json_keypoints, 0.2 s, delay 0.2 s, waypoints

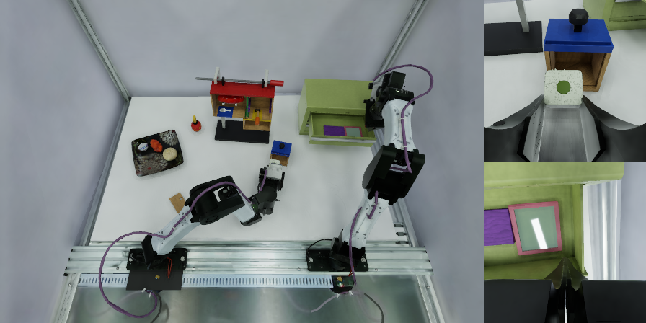R 443 -459 170, 46 -16 -87, -13 -98 12, 0. L 338 -106 44, 97 -22 1, -22 -97 2, 39. Camera -174 2 951, 51 1 -86, 1 -100 -1
{"right": {"points": [388.5, -439.1, 275.1, 444.7, -448.9, 169.1, 442.2, -468.6, 171.5]}, "left": {"points": [221.1, -79.0, 43.4, 331.4, -134.9, 44.9, 344.7, -77.0, 43.8]}}

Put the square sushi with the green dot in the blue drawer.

{"right": {"points": [388.8, -439.1, 274.9, 444.8, -448.6, 168.7, 442.4, -468.8, 171.2]}, "left": {"points": [217.7, -91.0, 31.7, 327.8, -145.3, 32.6, 340.5, -94.6, 32.1]}}
